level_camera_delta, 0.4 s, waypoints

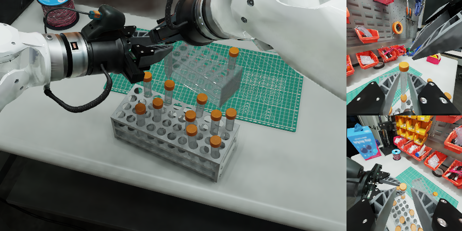R 3 477 531, -37 69 62, 86 0 51, 31. L -18 535 549, 84 32 44, 47 -3 -88, 15. Camera 765, 0 80 60, 100 0 0

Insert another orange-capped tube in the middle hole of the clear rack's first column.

R500501500500500500501 L501495499501500499493
